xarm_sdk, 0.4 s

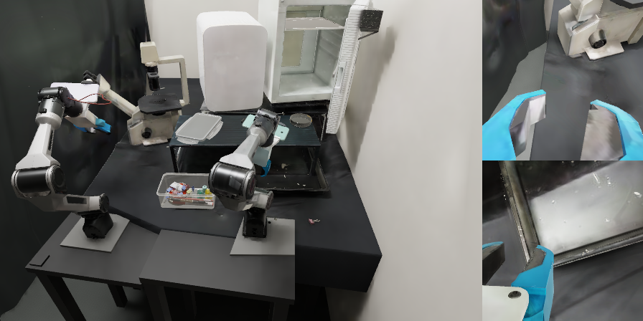R 178 -277 103, 43 -1 -90, -31 -94 -14, 35. L 270 324 202, 72 2 -69, 6 -100 3, 40. Camera -714 -240 786, 81 2 -58, 3 -100 1
right.set_servo_cartesian([178.4, -277.2, 103.2, -171.3, -24.1, -22.0])
right.set_gripper_position(222)
left.set_servo_cartesian([269.6, 324.1, 202.3, 177.4, -46.2, 5.6])
left.set_gripper_position(254)

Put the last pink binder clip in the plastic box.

right.set_servo_cartesian([108.7, -385.9, 84.0, -179.7, -23.1, -46.5])
right.set_gripper_position(228)
left.set_servo_cartesian([269.6, 324.1, 202.4, 177.3, -46.2, 5.6])
left.set_gripper_position(258)
